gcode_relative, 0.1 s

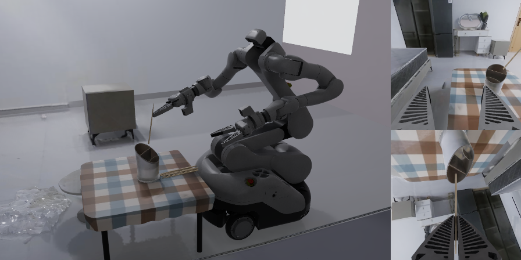R 564 -66 329, 91 19 -36, -13 97 21, 4. L 343 259 279, 94 0 -34, 0 -100 0, 119. Camera 970 1692 897, -32 -88 -34, -94 34 0

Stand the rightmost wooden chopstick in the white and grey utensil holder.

T1 G91 G1 X1.9 Y-0.1 Z-0.1 A-0.8 B0.3 C0.3 S0.0
